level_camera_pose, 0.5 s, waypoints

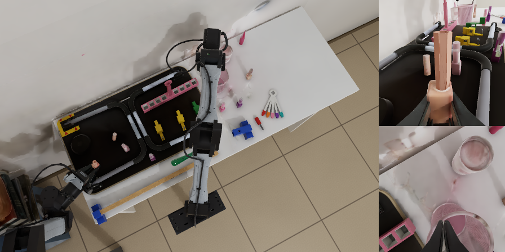R 88 1118 553, 11 92 39, 99 -9 -6, 3. L -345 1165 161, 59 19 78, 78 9 -62, 19. Camera 1249, 0 97 26, 100 0 0
R522779388511592539599491494003 L414791290559519578578509438019

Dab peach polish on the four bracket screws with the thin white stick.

R521759379513577562599490492000 L414791290559519578578509438010
